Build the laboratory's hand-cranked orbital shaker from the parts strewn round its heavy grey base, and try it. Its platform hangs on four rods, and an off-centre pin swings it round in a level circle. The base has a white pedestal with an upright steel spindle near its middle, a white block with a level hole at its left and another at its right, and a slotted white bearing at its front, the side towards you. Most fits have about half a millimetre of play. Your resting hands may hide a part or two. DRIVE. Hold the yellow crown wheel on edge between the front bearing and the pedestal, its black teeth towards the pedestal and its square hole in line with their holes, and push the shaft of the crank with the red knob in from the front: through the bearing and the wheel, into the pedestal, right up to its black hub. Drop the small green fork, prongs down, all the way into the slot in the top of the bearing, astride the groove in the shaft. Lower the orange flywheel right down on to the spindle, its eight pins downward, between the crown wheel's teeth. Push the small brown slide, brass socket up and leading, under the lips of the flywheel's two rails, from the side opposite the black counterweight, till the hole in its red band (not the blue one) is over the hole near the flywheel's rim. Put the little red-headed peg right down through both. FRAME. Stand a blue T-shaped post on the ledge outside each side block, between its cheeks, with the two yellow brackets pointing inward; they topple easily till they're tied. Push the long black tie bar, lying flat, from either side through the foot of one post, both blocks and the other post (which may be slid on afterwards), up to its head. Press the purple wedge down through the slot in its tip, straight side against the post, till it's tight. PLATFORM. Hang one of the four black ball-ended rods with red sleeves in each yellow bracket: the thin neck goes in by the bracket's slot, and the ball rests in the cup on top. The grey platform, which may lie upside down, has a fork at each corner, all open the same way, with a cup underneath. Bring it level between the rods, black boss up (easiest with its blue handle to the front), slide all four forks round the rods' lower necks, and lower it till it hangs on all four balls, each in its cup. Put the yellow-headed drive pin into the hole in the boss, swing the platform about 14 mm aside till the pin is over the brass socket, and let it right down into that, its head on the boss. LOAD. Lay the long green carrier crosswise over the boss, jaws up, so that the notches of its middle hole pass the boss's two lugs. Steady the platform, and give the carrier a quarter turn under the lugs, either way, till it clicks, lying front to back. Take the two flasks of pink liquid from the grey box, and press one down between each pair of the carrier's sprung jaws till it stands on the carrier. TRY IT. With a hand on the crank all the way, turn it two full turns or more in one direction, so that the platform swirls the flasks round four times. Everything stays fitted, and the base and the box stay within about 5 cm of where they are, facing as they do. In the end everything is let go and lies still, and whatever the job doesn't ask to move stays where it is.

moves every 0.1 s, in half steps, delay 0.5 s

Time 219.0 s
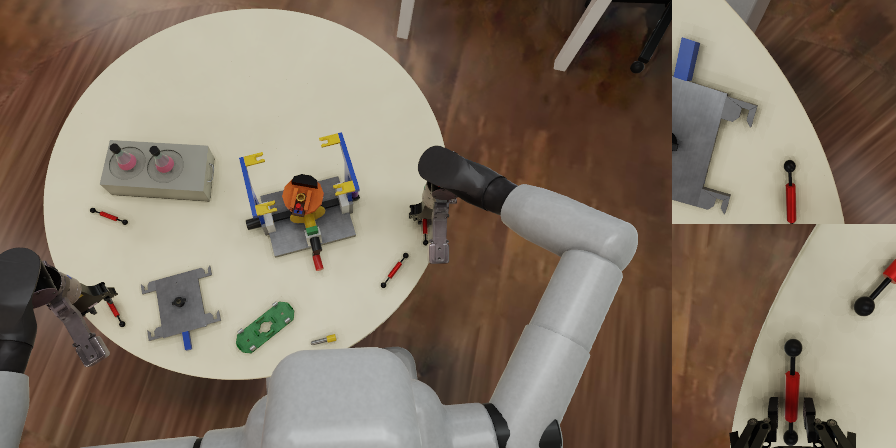C571 R551792356500600500400500501021e594682306 L369777303500600500419501441033e376696226

R501500501500502500479
R501500501500502500479
R501500501500500500488
R500500500500500500490
R500502500500500500490
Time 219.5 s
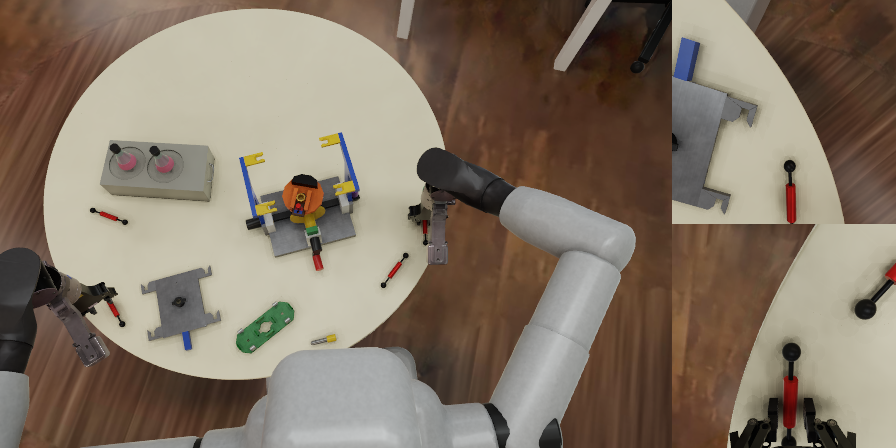C571 R550794356500600500400500501021e594684306 L369777303500600500419501441033e376696226

R500502500500500500490
R500452500
R500404500
R497424508
R497470508
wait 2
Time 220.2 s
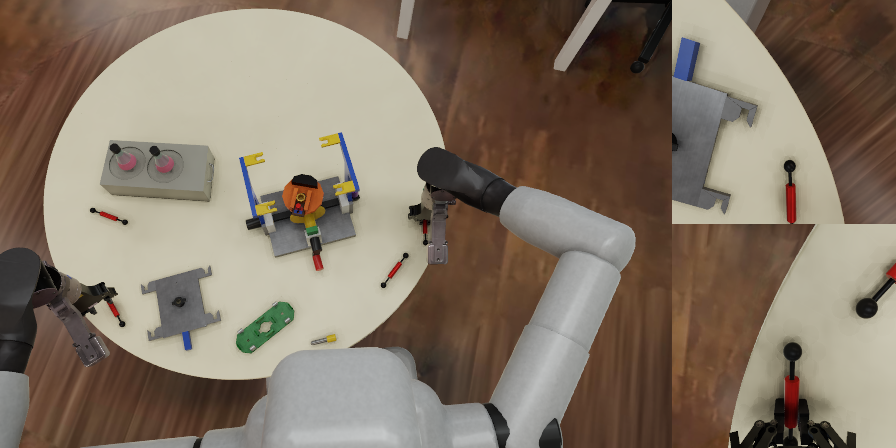C571 R551792355501600499400501502011e595683306 L369777303500600500419501441033e376696226

R492500494500500503490e501500499
R472508480494502511490e501504499
R441514459488504522490e503510500
R415518440484504532490e503516500
R390516423477506542490e503520500
R372506410472510549490e503524500
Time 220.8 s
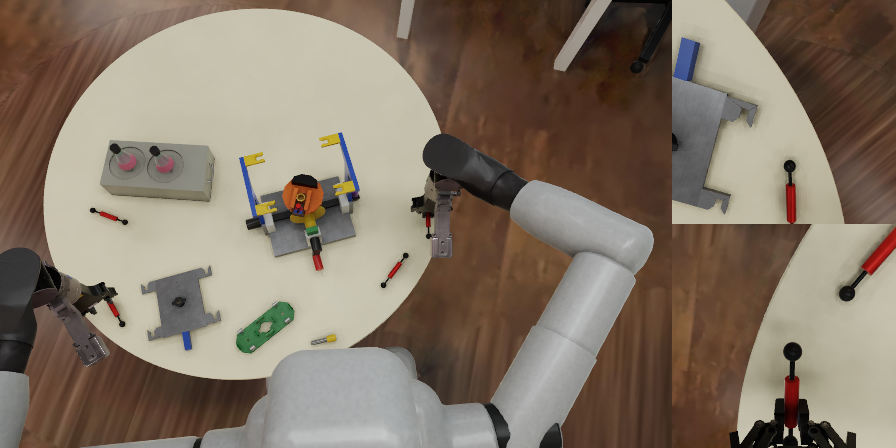C571 R551782356500600500400500502011e597678304 L369777303500600500419501441033e376696226

R356490402468516556490e504528499
R349470401465520562490e507530496
R350448408462526564490e507534496
R357428421460530566490e509534495
R370410439458536566490e507536493
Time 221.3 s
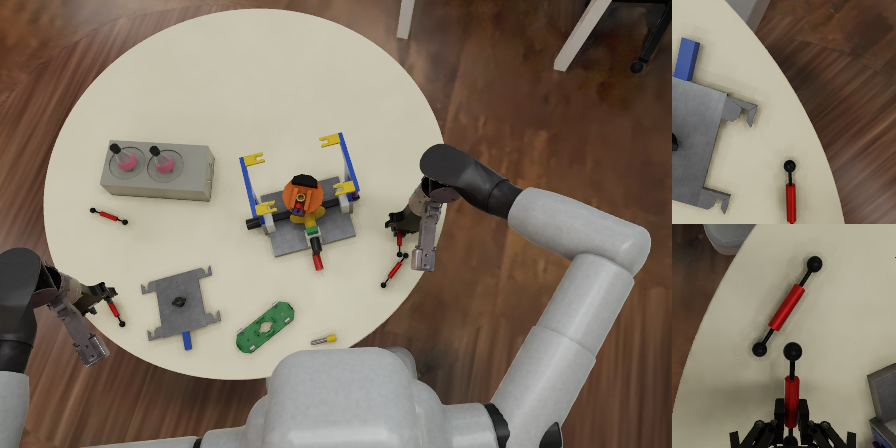C571 R526784340468593485405469510011e598682304 L369777303500600500419501441033e376696226

R388400464455542563490e507538493
R411398488454546558490e509538492
R435402513452550557490e507538490
R460416533452554551490e507536490
R483436549452556543490e507534487
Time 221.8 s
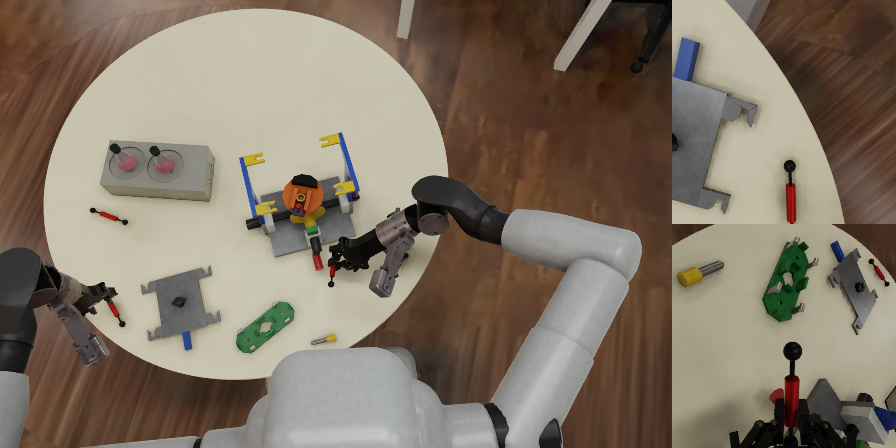C571 R488767320417550476445432548011e599689303 L369777303500600500419501441033e376696226

R504456559453554537490e507532487
R521478563456554532490e507532487
R536498560457552525490e507530487
R543516550460546519490e507526487
R546526542464542512490e506522489
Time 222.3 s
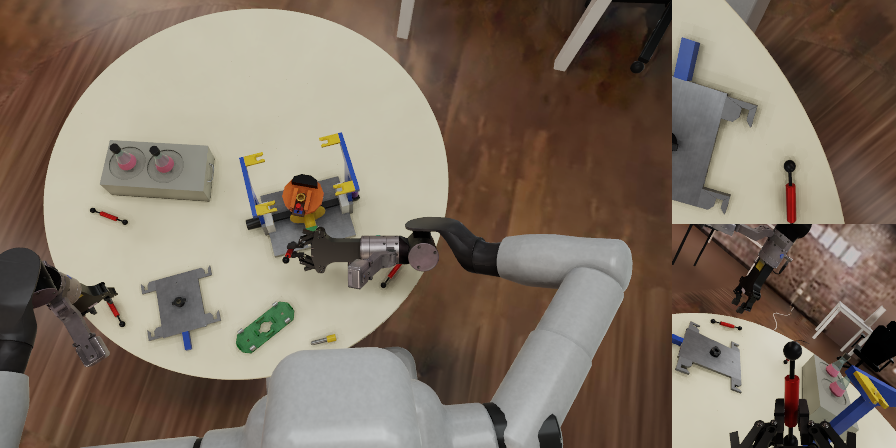C571 R473744326400503506504445583011e601697301 L369777303500600500419501441033e376696226

R543532531469536508490e504518490
R536528521476528507490e503516492
R527526513482520504490e502514493
R517518506489512503490e501508496
R506508500496504501490e501504499
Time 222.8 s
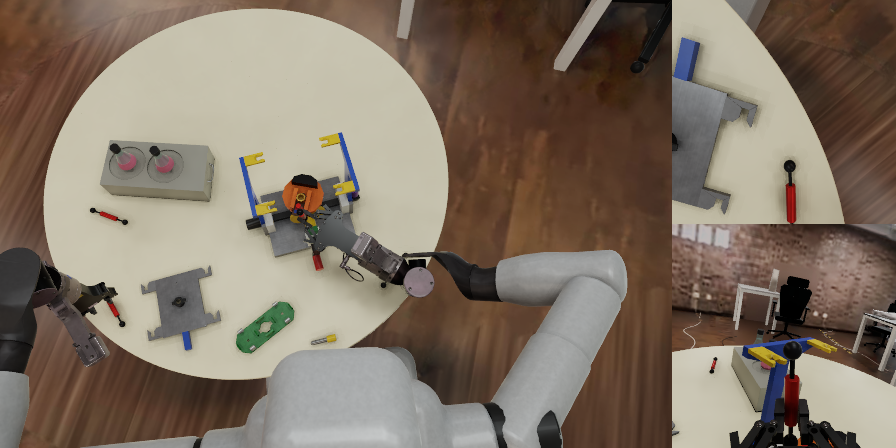C571 R482741342416491553554484583011e603704298 L369777303500600500419501441033e376696226

hold
hold
hold
hold
R478500521
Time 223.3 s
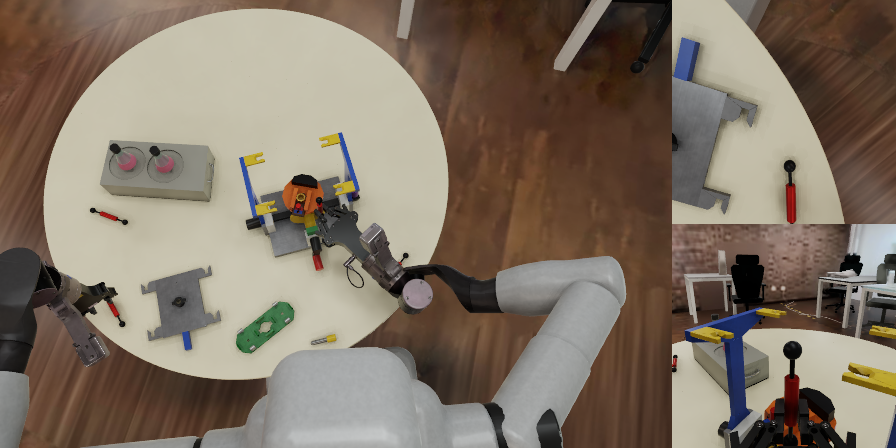C571 R489746347428498569569499572011e603707297 L369777303500600500419501441033e376696226

R457498542
R455494540
R455492543
R451496550
R454494544
R454494544
R454494544
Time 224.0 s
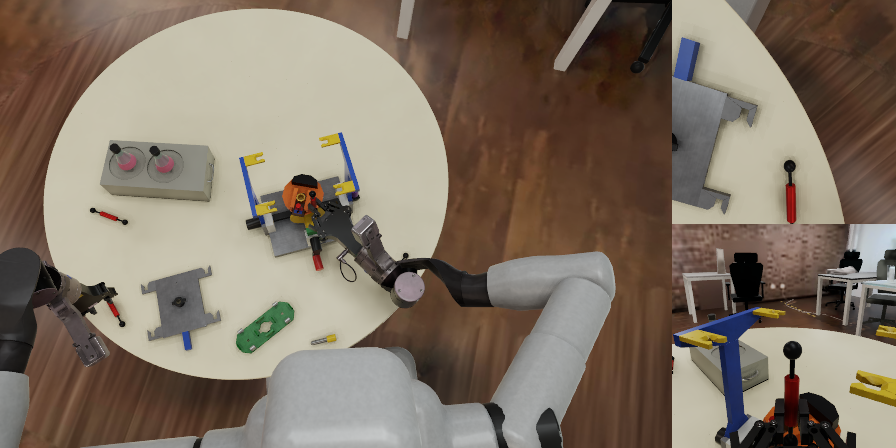C571 R483747352428498570570500572011e598708300 L369777303500600500419501441033e376696226

R457492542
R474494525
R478496521
R477498522
R477496522
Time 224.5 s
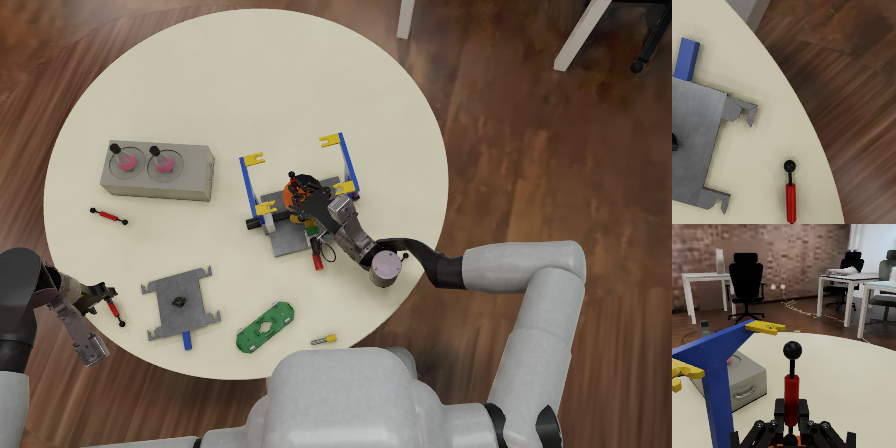C571 R472746364428498570570500572011e589709304 L369777303500600500419501441033e376696226

R481496518
R484496515
R487496512
R487498512
R487498512
